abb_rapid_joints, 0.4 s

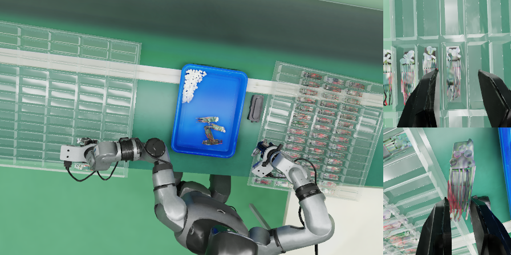R joints -122 -55 131 -6 -2 -26 35, 271 -120 92, 9 5 -100, 14 99 6, 20. L joints -61 40 99 -1 99 76 -42, 31 473 65, -13 51 -85, 97 23 -1, 37. Camera 341 302 991, -12 -17 -98, 39 -91 11
T_ROB_R: MoveAbsJ [-122.5,-55.3,131.5,-5.7,-1.6,-26.3,35.0], vmax, fine, tool0;
T_ROB_R: g_MoveTo 19.7;
T_ROB_L: MoveAbsJ [-60.9,40.4,98.5,-1.0,98.9,75.9,-41.7], vmax, fine, tool0;
T_ROB_L: g_MoveTo 37.3;

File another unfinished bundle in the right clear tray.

T_ROB_R: MoveAbsJ [-112.9,-71.4,131.6,-10.3,19.4,-3.6,40.2], vmax, fine, tool0;
T_ROB_R: g_MoveTo 0.0;
T_ROB_L: g_MoveTo 37.9;
